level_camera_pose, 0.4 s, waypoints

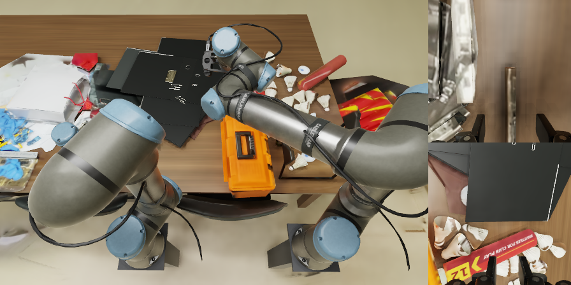R 73 724 690, 13 88 46, 5 -47 88, 26. L -470 962 397, -1 100 0, 4 0 -100, 55. Camera 993, -1 88 48, 100 1 0
R518681423513588546505453588026 L383741349499600500504500400055

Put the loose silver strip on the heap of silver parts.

R518681423514588546505453588026 L383743349500600500505500400016
